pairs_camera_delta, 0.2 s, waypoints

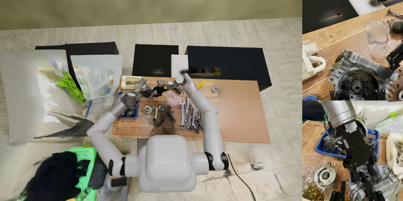R 21 -61 1157, -83 34 45, -20 -93 32, 40. L -35 -67 1207, 45 -23 86, 85 40 -34, 26. Camera 1220, -1 -32 -95

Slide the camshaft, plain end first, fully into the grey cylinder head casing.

R: position x=+4 y=+1 z=+3 rotation rx=-0.1 ry=+0.9 rz=+0.0 grip=+1 | L: position x=-3 y=+0 z=-7 grip=+1
